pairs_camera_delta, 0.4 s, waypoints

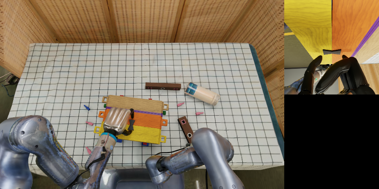R 245 223 775, -20 -10 97, 93 -34 15, 59, tips -26 92 120, -40 139 137, -40 85 90, -52 87 72, -66 87 59. L -45 123 687, 63 36 68, 13 -92 36, 49, tips 18 92 117, 39 132 139, 33 85 81, 45 87 64, 61 89 53. Camera 850, -1 -38 -93

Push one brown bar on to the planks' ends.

R: position x=+0 y=+0 z=+0 rotation rx=+0.0 ry=+0.0 rz=+0.1 grip=-1 thumb thumb_x=+0 thumb_y=+0 thumb_z=+0 index index_x=+0 index_y=+0 index_z=+0 | L: position x=+1 y=-5 z=-13 rotation rx=+0.0 ry=+0.2 rz=+0.0 grip=+7 thumb thumb_x=+0 thumb_y=+0 thumb_z=+0 index index_x=+0 index_y=+0 index_z=+0 ring ring_x=+0 ring_y=+0 ring_z=+0
